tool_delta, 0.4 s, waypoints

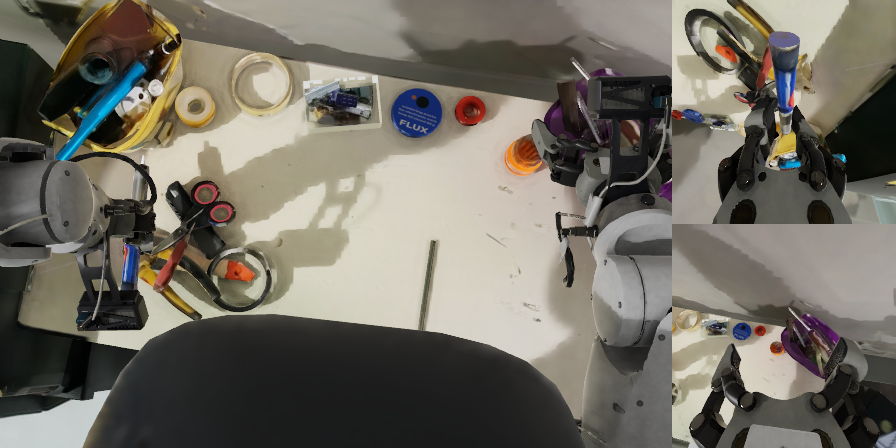R 273 827 243, -2 57 82, 100 1 2, 121. L -241 952 148, 15 99 6, -99 15 -2, 17. Camera 1047, 0 99 16, 100 0 0

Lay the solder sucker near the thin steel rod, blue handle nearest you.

L502496492501500500483
